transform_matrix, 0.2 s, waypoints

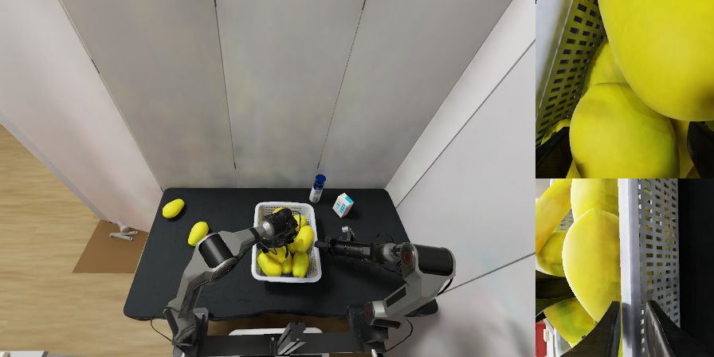R 260 -166 104, 38 77 -52, -3 -55 -83, 14. L 257 15 104, 6 14 -99, 39 -91 -10, 80. Camera -125 70 977, 64 -3 -76, -2 -100 3
right matrix: 0.926 -0.034 0.376 0.260 -0.331 -0.551 0.766 -0.166 0.181 -0.834 -0.522 0.104; gripper: 0.014
left matrix: 0.918 0.393 0.056 0.257 0.383 -0.914 0.137 0.015 0.105 -0.104 -0.989 0.104; gripper: 0.080

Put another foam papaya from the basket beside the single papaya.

right matrix: 0.925 -0.046 0.377 0.260 -0.338 -0.557 0.759 -0.168 0.175 -0.830 -0.530 0.102; gripper: 0.005
left matrix: 0.918 0.393 0.054 0.258 0.381 -0.912 0.154 0.020 0.109 -0.121 -0.987 0.104; gripper: 0.045
